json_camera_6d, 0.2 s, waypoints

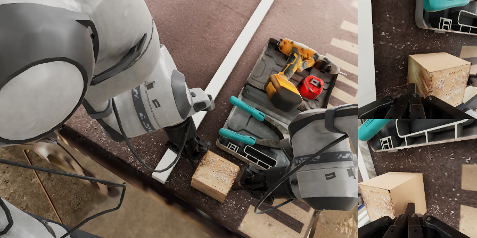R 152 176 825, -65 22 73, 60 74 31, 0. L 44 120 847, 32 74 59, 83 8 -55, 0. Camera 847, 11 -47 -88
{"right": {"position": [0.152, 0.176, 0.825], "rotation": [0.474, -0.636, 0.609, 0.598, 0.740, 0.308], "gripper": 0.000}, "left": {"position": [0.044, 0.120, 0.847], "rotation": [0.452, -0.663, 0.596, 0.834, 0.078, -0.546], "gripper": 0.000}}

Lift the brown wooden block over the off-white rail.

{"right": {"position": [0.165, 0.177, 0.817], "rotation": [0.452, -0.659, 0.601, 0.604, 0.722, 0.338], "gripper": 0.000}, "left": {"position": [0.035, 0.109, 0.842], "rotation": [0.442, -0.662, 0.605, 0.827, 0.038, -0.561], "gripper": 0.000}}
